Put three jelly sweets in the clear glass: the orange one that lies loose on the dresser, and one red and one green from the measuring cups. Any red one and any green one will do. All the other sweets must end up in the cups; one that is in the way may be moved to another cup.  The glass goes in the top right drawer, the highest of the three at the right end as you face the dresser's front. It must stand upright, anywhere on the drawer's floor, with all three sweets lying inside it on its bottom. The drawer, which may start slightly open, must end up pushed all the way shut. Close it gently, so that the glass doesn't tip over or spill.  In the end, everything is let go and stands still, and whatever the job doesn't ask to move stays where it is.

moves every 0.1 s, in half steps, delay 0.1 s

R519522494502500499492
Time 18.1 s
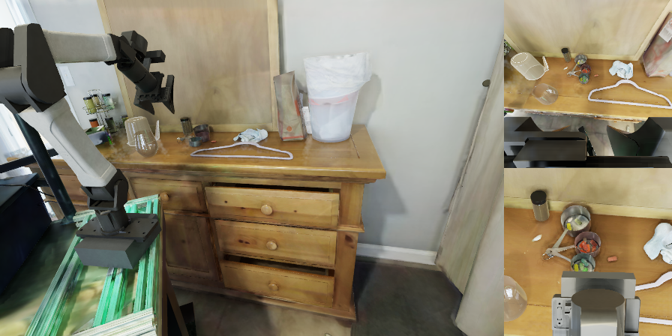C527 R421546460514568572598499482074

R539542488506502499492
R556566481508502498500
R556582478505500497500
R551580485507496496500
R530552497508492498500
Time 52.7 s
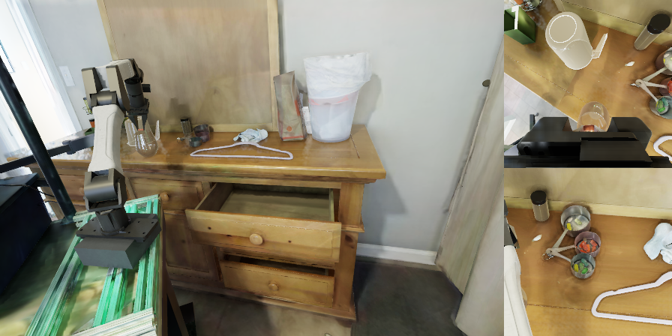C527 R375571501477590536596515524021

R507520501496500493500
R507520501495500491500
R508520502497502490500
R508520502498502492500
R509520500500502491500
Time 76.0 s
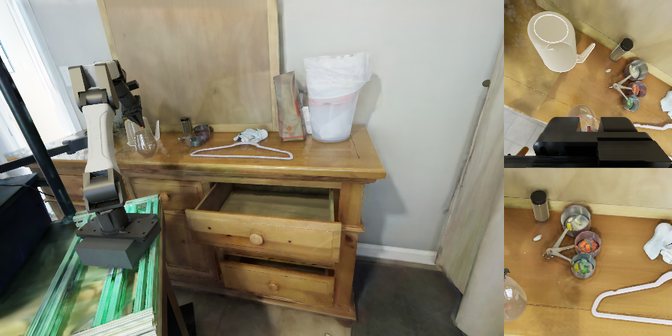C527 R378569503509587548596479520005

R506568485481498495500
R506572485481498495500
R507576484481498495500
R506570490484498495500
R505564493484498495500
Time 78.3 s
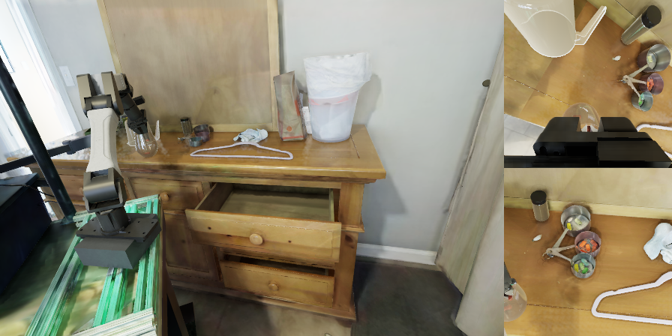C527 R380583501513592537595477523005

R497500502
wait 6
R498500501503500501514
R497498502502500499506
R497500502
hold
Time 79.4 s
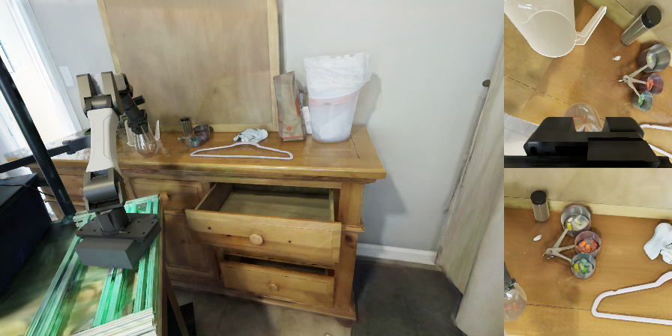C527 R380583501513592537595477523010

R501474502506500503500
R500446500512500505500
R499418498519500505500
R499388498524500507500
R500364500533500509500
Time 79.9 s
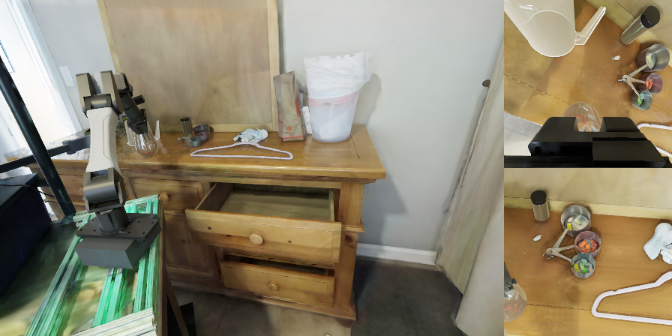C527 R381579501513591538595477522010

R500354500535500510500
R515372506533504509507
R529394511529506511507
R553446521519512510500
R574482530514518508500
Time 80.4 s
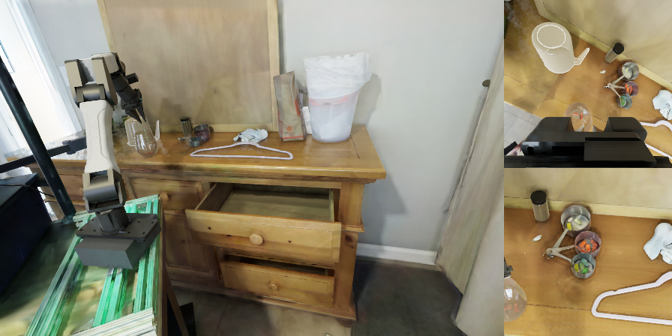C527 R382561502509585552596479518017

R582506532509520509500
R579516532508518510500
R572518535508518510500
R567524538508518510500
R543522531506512506500
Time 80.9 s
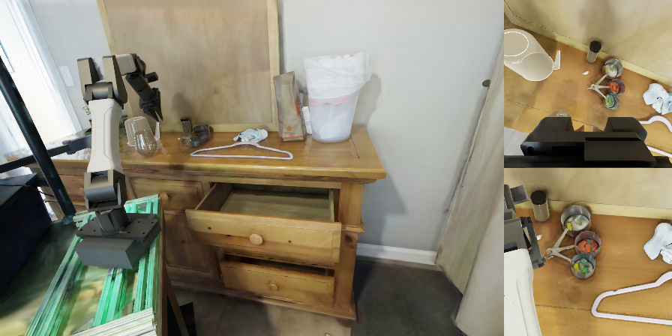C527 R400564508513583554598482504017

R544536533504512507500
R549538535503514510500
R562540541504518511500
R552528533505516509500
R556524535507516508500
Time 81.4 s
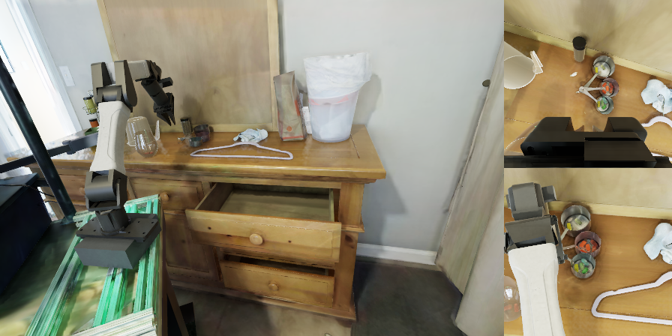C527 R411573513515585551599485496017

R552520535507516508500
R554522543509516509500
R542520534507514508500
R540526523504514507500
R530524522504514507500
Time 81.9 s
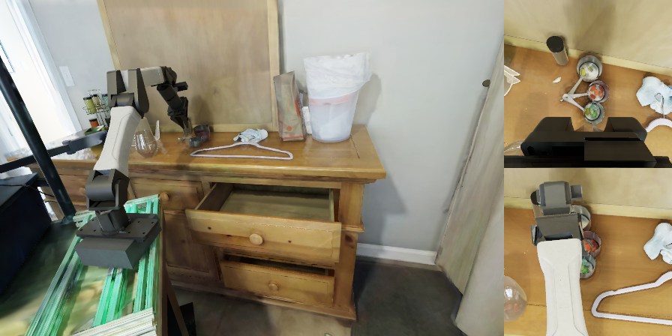C527 R421578518517584551598487488017

R523522521504512507500
R517516518504510507500
R514516513503508505500
R513514511503506505500
R513514511505506504500
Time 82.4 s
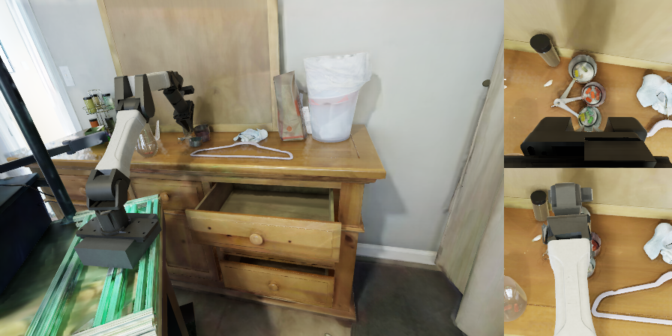C527 R424581519518584551598489484017

R511512512505504504500
R510516513505504504500
R509524509
R508530507
R509534504
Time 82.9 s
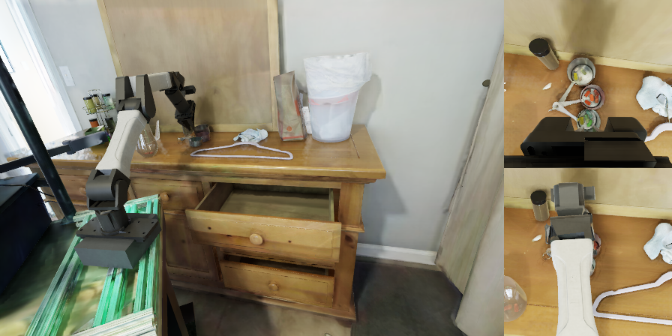C527 R425582521517583553598490484017

R508528502
R506522503
R505520502
R505520502
R504520500
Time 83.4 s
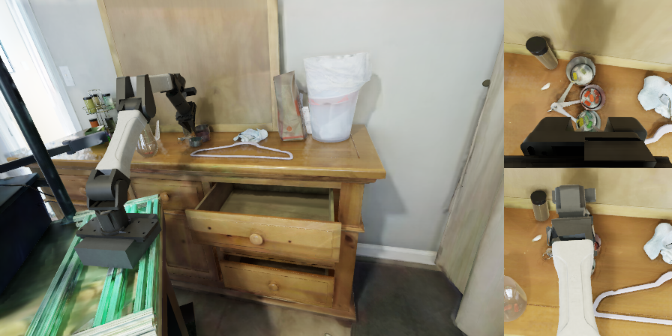C527 R425583521517583553598490484017

R504520500
R504518500
R504512500
R502506499
hold
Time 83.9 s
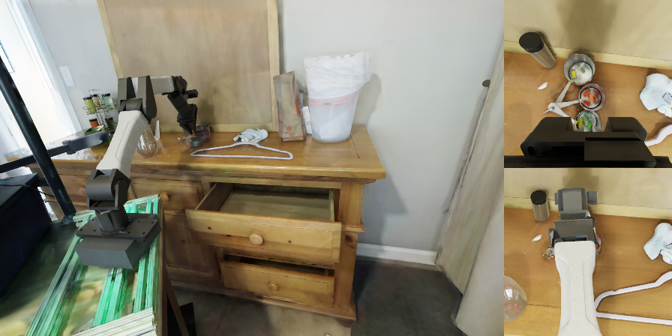C527 R426586521517584552598491482017

R498496501
R498492501
R498492501
R498492501
R498492501
R498492501
R498492501
R498492501
R498492501
R498492501
R498492501
R498492501
R500492500
R500494500
R500494500
R500502500499500498500
R499512498
R501520497496500500500
R503528494495500498500
R502532492493500499500
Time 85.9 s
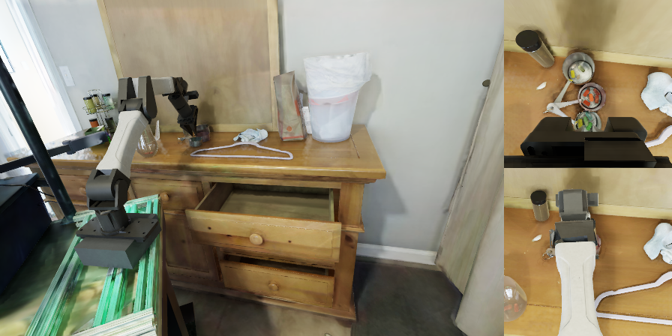C527 R426587521517584551598491482017

R502538492491500500500
R502540492491500500500
R501544490491500500500
R501550490490500499500
R500556488488500500500
R501548490490500499500
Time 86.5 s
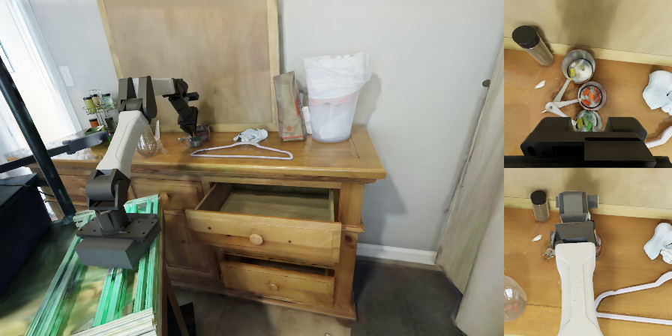C527 R426589521517585550598491482017

R502544492491500500500
R502544492491500500500
R502544492491500500500
R501544493491500500500
R501544493491500500500
R501540493491500500500
R501532493493500499500
R502516495
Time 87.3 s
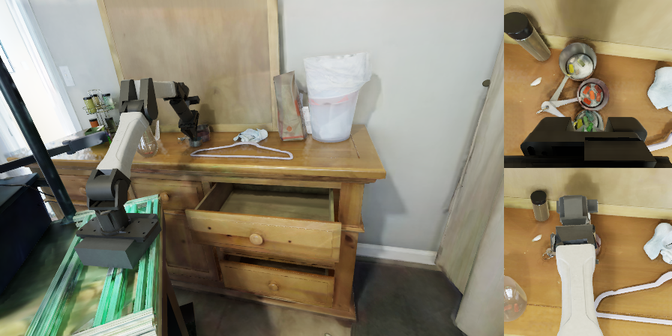C527 R426594520517587547598491483017

hold
R502492503
R502490503
R502490503
R502490503
R502492503
R500492504
R500492504
R500492504
R500492504
R500492504
R500492504
R500492504
R499494503
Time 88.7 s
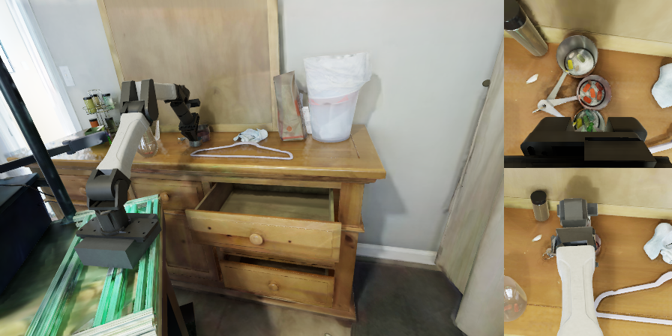C527 R426595520516587547598491483017

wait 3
R503504496
R503508494497500499500
R502510495
R501514493
R501516493496500500500
R501520493
R501522490494500501500
R501524490494500501500
R501524490494500501500
R501524490493500499500
R501524490493500499500
R501524490493500499500
R501522490494500501500
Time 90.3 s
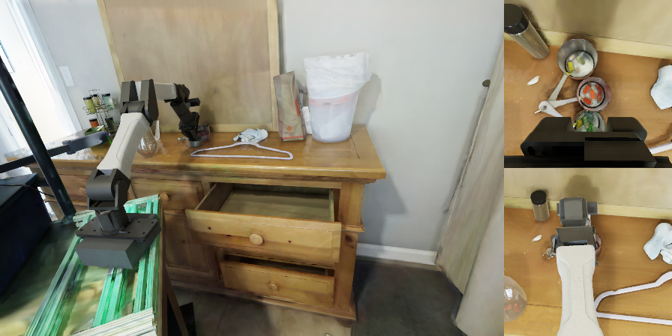C527 R426595520517587547598491483017

R500518491494500501500
R501514493
R501512493
R501510493
R502504495
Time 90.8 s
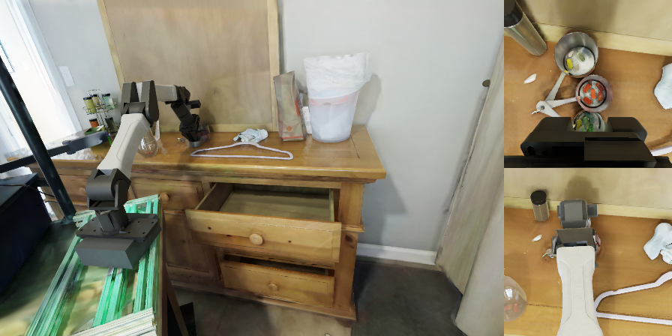C527 R426597520516587546598491483017

R500500500500500500500
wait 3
R500498500
R500496500
R501496497
R502496492496500500500
R502498492
R501500493
R501500493
R501500493
